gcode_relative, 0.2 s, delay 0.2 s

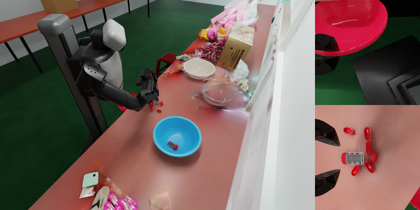R 335 157 85, 26 5 -96, 0 100 5, 55. L -21 277 -75, 46 -23 -85, -76 38 -52, 7. Camera 386 -888 1030, -4 71 -70, 100 5 0

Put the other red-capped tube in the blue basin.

T1 G91 G1 X5.0 Y1.0 Z-13.8 A1.5 B0.1 C0.5 S56.4
T2 G91 G1 X0.0 Y0.0 Z0.0 A0.0 B0.0 C0.0 S0.0
